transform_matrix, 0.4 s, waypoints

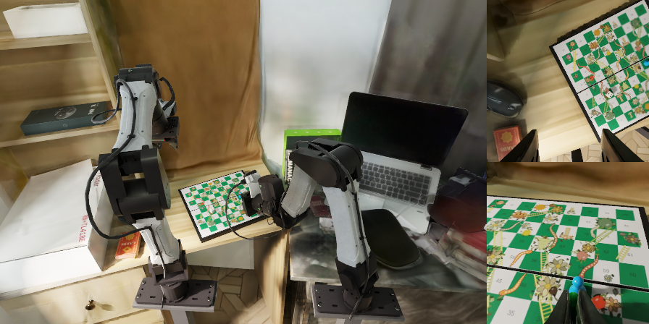R 339 73 48, 71 61 -36, 65 -76 0, 7. L 272 279 293, 42 1 -91, 4 -100 1, 43. Camera -407 3 714, 82 7 -57, 7 -100 -3
right matrix: 0.269 0.648 0.712 0.339 0.232 -0.762 0.605 0.073 0.935 0.002 -0.355 0.048; gripper: 0.007
left matrix: 0.908 0.045 0.418 0.272 0.045 -0.999 0.010 0.279 0.418 0.010 -0.909 0.293; gripper: 0.043

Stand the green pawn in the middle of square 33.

right matrix: 0.273 0.646 0.713 0.337 0.234 -0.763 0.602 0.072 0.933 0.002 -0.359 0.042; gripper: 0.003
left matrix: 0.908 0.045 0.416 0.272 0.045 -0.999 0.010 0.279 0.416 0.010 -0.909 0.293; gripper: 0.044
